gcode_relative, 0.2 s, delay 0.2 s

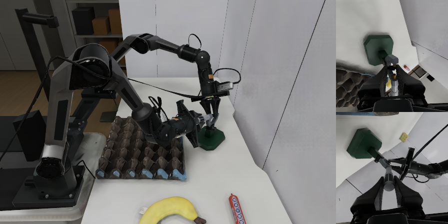R 419 -98 149, 66 68 -30, -33 63 71, 24. L 488 -13 115, 16 -53 -83, 74 -50 46, 21. Camera 285 -711 598, 3 83 -56, 100 -3 0

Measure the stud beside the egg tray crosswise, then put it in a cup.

T1 G91 G1 X0.0 Y0.0 Z0.0 A0.0 B0.0 C0.0 S16.5
T2 G91 G1 X-48.8 Y14.7 Z-3.8 A8.0 B-0.8 C-6.9 S10.2
